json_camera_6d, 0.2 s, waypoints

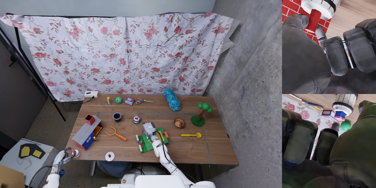R 18 292 1263, -23 17 96, -7 98 -19, 47, tips -62 -140 231, -59 -196 231, -26 -142 131, -7 -150 124, 12 -154 121. L -544 470 1167, 49 8 87, -72 -53 45, 14, tips -50 153 224, -51 176 225, -20 146 129, -1 149 124, 18 153 119. Camera 1251, 0 -66 -75
{"right": {"position": [0.018, 0.292, 1.263], "rotation": [0.971, 0.111, 0.212, -0.070, 0.979, -0.194], "gripper": 0.047, "thumb": [-0.062, -0.140, 0.231], "index": [-0.059, -0.196, 0.231], "middle": [-0.026, -0.142, 0.131], "ring": [-0.007, -0.150, 0.124], "little": [0.012, -0.154, 0.121]}, "left": {"position": [-0.544, 0.470, 1.167], "rotation": [-0.495, 0.845, 0.204, -0.719, -0.530, 0.450], "gripper": 0.014, "thumb": [-0.050, 0.153, 0.224], "index": [-0.051, 0.176, 0.225], "middle": [-0.020, 0.146, 0.129], "ring": [-0.001, 0.149, 0.124], "little": [0.018, 0.153, 0.119]}}

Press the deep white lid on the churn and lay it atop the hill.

{"right": {"position": [0.017, 0.292, 1.263], "rotation": [0.971, 0.112, 0.213, -0.070, 0.979, -0.193], "gripper": 0.050, "thumb": [-0.062, -0.140, 0.231], "index": [-0.059, -0.196, 0.231], "middle": [-0.026, -0.142, 0.131], "ring": [-0.007, -0.150, 0.124], "little": [0.012, -0.154, 0.121]}, "left": {"position": [-0.544, 0.461, 1.155], "rotation": [-0.495, 0.845, 0.204, -0.719, -0.530, 0.450], "gripper": 0.000, "thumb": [-0.050, 0.153, 0.224], "index": [-0.051, 0.176, 0.225], "middle": [-0.020, 0.146, 0.129], "ring": [-0.001, 0.149, 0.124], "little": [0.018, 0.153, 0.119]}}
